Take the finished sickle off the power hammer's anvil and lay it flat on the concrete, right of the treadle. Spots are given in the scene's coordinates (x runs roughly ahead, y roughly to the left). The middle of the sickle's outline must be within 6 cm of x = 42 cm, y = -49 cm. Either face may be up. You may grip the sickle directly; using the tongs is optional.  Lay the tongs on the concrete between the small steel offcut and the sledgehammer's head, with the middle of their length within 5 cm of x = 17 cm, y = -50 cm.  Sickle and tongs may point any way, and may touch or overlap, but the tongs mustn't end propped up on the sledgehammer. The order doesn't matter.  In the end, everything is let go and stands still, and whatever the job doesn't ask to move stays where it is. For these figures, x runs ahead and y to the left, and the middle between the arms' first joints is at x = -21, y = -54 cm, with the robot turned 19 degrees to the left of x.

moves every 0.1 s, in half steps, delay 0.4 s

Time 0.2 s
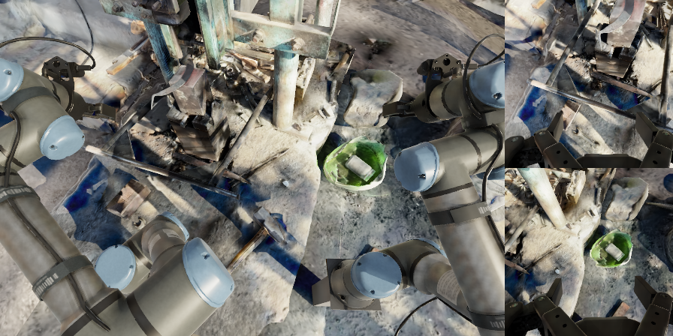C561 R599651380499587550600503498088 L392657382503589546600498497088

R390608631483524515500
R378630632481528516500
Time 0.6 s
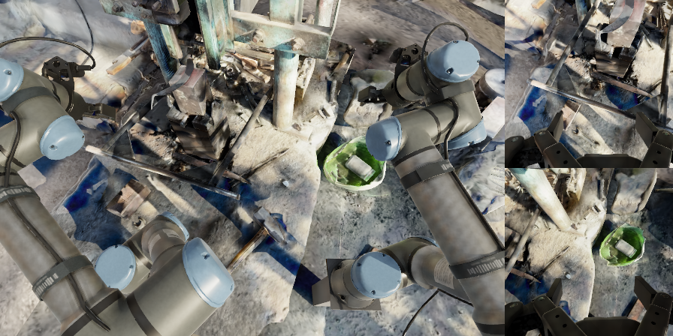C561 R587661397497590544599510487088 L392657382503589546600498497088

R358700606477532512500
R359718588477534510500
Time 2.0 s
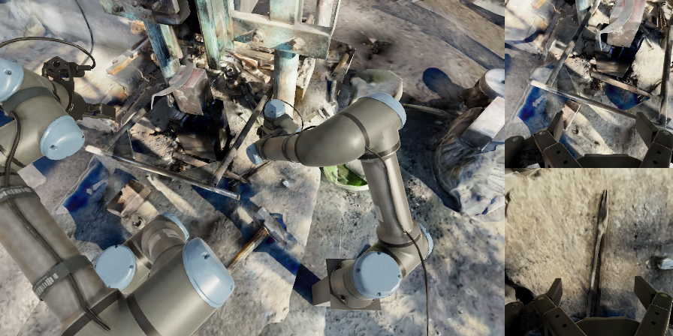C561 R517785434498600506564506423088 L392657382503589546600498497088

R498508498
hold
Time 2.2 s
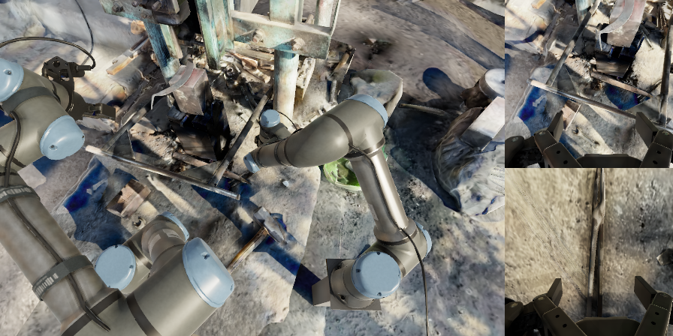C561 R515797431498600503560503420088 L392657382503589546600498497088

hold
hold
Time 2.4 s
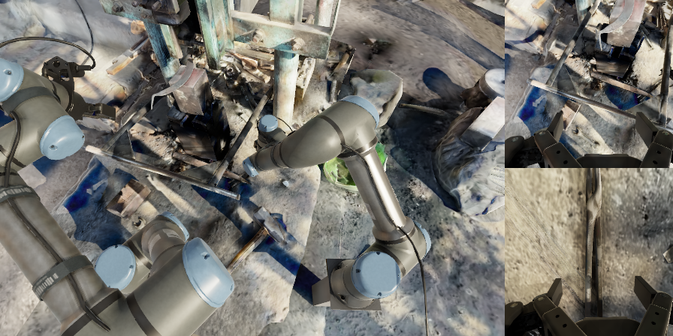C561 R514802429499600501558502419088 L392657382503589546600498497088

R502512506500502500490
R503520512500504500490
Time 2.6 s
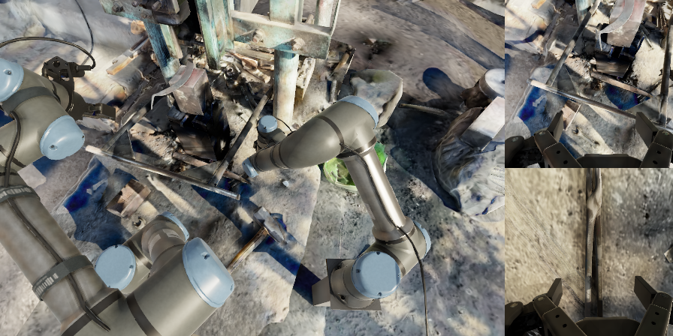C561 R514803429499600501558502419088 L392657382503589546600498497088

R503528514500504500479
R501528510500502500488
R500530504500500500478
R500528502500500500489
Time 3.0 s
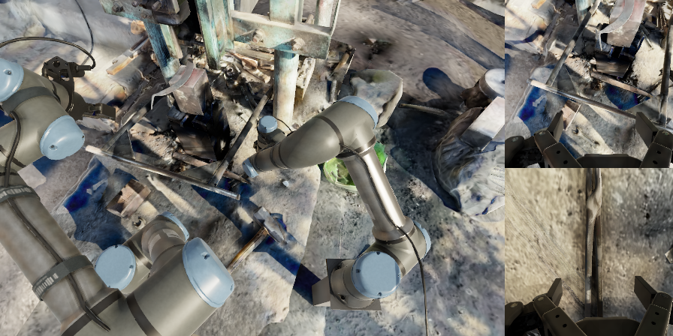C561 R514804429499600501558502418083 L392657382503589546600498497088

R500514502500500500484
R500500502500500500494
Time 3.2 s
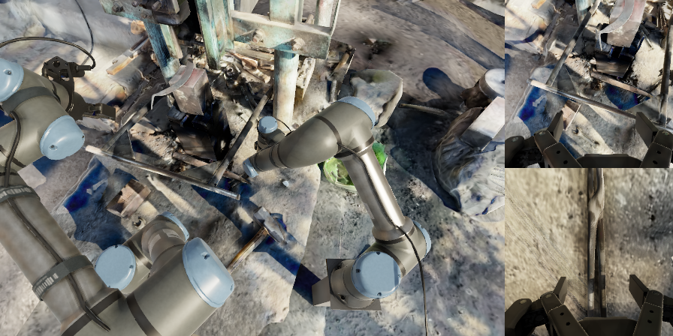C561 R514806430499600501557502418073 L392657382503589546600498497088

R500494502500500500460
R500494502500500500460
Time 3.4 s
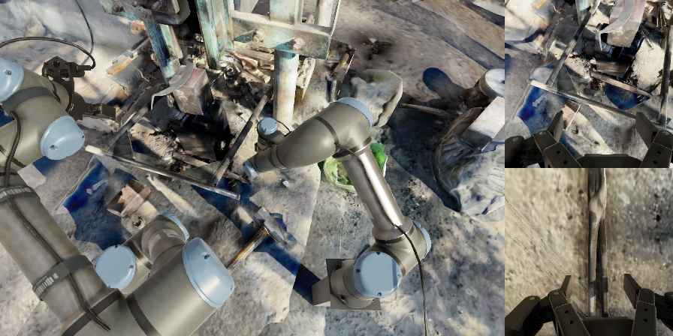C561 R514809431499600501557501418062 L392657382503589546600498497088

R500498502500500500460
R500496502500500500466
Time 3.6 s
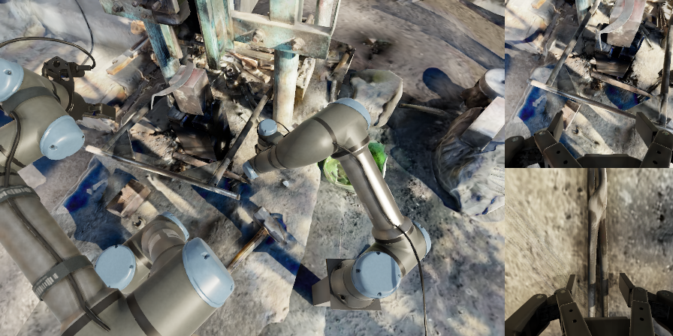C561 R514810431499600501557501418054 L392657382503589546600498497088

R498496502500500500479
R498496502500500500479
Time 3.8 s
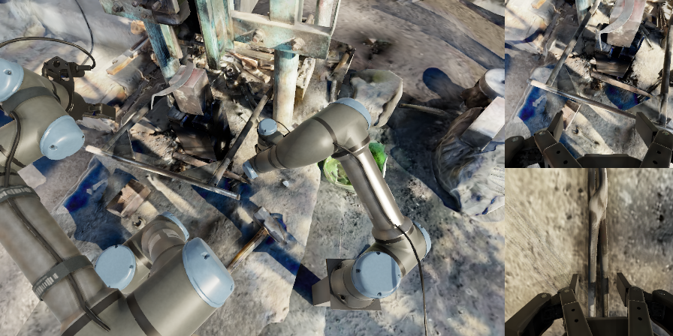C561 R514810431499600501557501418042 L392657382503589546600498497088

R498498502500500502479
hold
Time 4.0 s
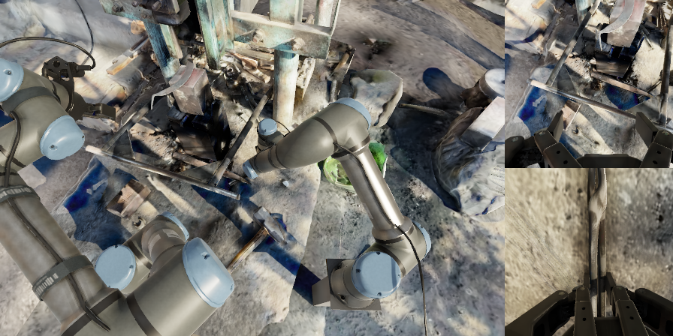C561 R514810431499600501557501418022 L392657382503589546600498497088

hold
hold
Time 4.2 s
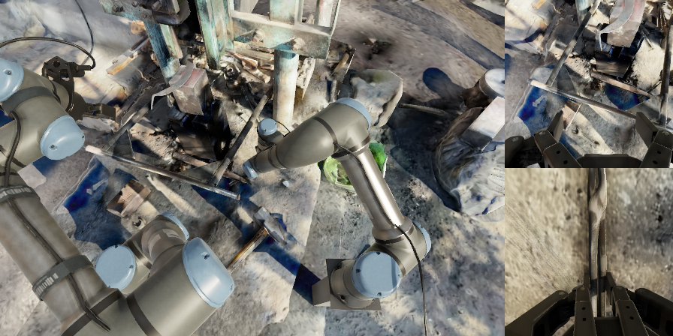C561 R514810431500600501557501418022 L392657382503589546600498497088

hold
R502498500500494500490
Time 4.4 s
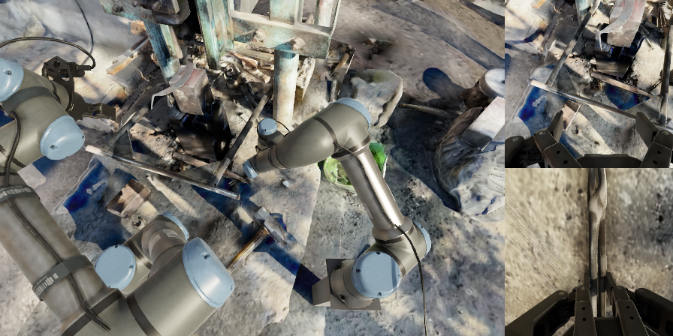C561 R514810431499600501557501418022 L392657382503589546600498497088

R502494500500488500490
R504492500500480500490
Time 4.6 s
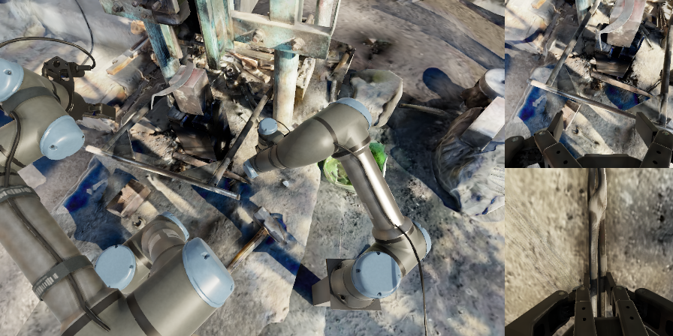C561 R514810431499600501557502418022 L392657382503589546600498497088

R506492500500480500490
R506494502500474500490
R506494502500470500490
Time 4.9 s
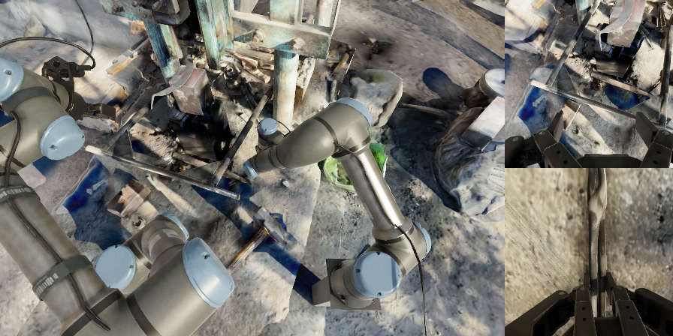C561 R514809431499600501558502419022 L392657382503589546600498497088

R508496501500464500490
R506496502500464500490
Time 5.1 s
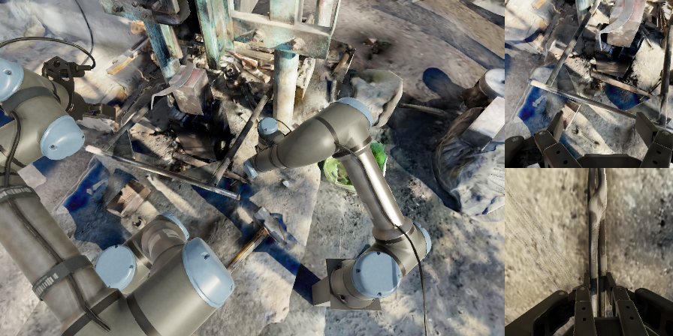C561 R515809431499600501563502422022 L392657382503589546600498497088

R508498501500464500490
R506498502500464500490
